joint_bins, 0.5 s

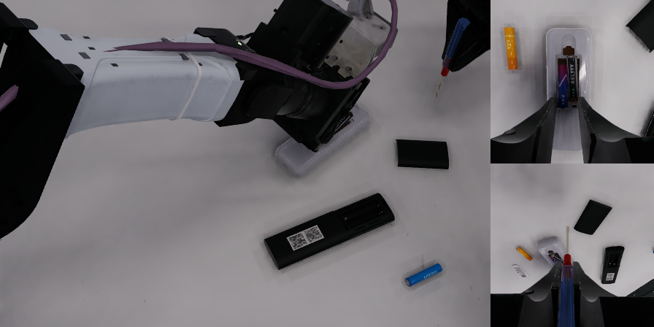R joints 4 117 107 -81 1 77, 376 -249 127, -2 -2 -100, -96 -29 2, 13. L joints -50 121 85 -10 1 1, 345 -95 40, 44 -52 -73, -77 -64 0, 24. Camera -124 7 696, 53 -1 -85, -2 -100 0

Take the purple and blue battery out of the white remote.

128 128 128 128 128 128 0 128 128 127 130 128 128 14
